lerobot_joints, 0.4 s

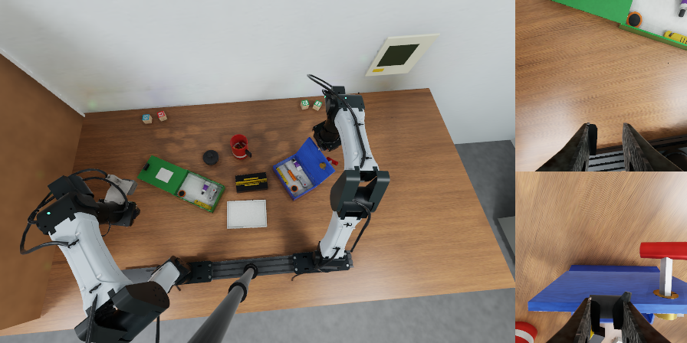R joints -6 121 113 -83 1 58, 404 -294 164, 0 -1 -100, -90 -43 1, 24. L joints 36 73 71 -79 10 48, 201 361 214, 20 -5 -98, -20 -98 1, 26. Camera 55 -27 896, 34 -2 -94, -8 -100 -1
{"right_j1.pos": -6.1, "right_j2.pos": 120.7, "right_j3.pos": 113.4, "right_j4.pos": -82.5, "right_j5.pos": 0.5, "right_j6.pos": 58.3, "right_grip.pos": 23, "left_j1.pos": 36.3, "left_j2.pos": 73.4, "left_j3.pos": 71.2, "left_j4.pos": -79.1, "left_j5.pos": 9.5, "left_j6.pos": 47.5, "left_grip.pos": 25}

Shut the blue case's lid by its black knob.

{"right_j1.pos": 1.5, "right_j2.pos": 112.8, "right_j3.pos": 104.5, "right_j4.pos": -81.3, "right_j5.pos": -0.1, "right_j6.pos": 66.9, "right_grip.pos": 19, "left_j1.pos": 36.3, "left_j2.pos": 73.4, "left_j3.pos": 71.2, "left_j4.pos": -79.1, "left_j5.pos": 9.5, "left_j6.pos": 47.5, "left_grip.pos": 25}
